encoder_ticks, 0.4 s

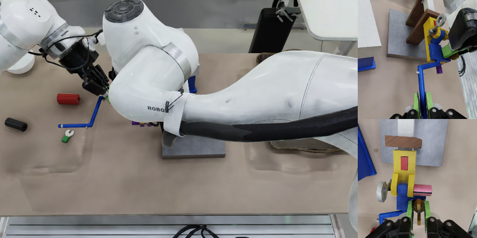R joints 28 16 25 -97 -9 110 140, 407 72 172, 0 -1 -100, -99 -12 0, 19. L joints -24 11 16 -112 -43 96 85, 475 169 154, -38 -60 -70, -86 -5 51, 10. Camera -13 -7 858, 51 -2 -86, -1 -100 2
2367,2225,2329,942,1950,3305,3637,19,1779,2170,2225,779,1554,3142,3017,10

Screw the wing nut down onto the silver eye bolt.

2369,2225,2328,943,1950,3303,3637,29,1779,2170,2225,779,1554,3142,3017,0
